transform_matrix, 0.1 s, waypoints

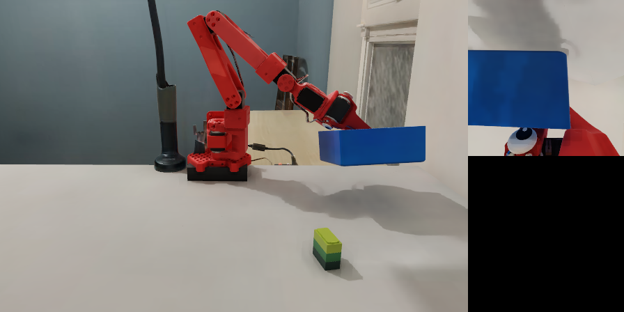R 43 238 82, 12 84 -53, -96 -3 -27, 3. Camera 574 54 215, -95 -5 -30, -5 100 -1
matrix: 0.244 -0.962 0.120 0.043 -0.543 -0.033 0.839 0.238 -0.804 -0.270 -0.530 0.082; gripper: 0.003

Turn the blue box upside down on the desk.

matrix: 0.400 -0.886 0.236 0.083 -0.573 -0.041 0.818 0.227 -0.715 -0.462 -0.524 0.087; gripper: 0.000
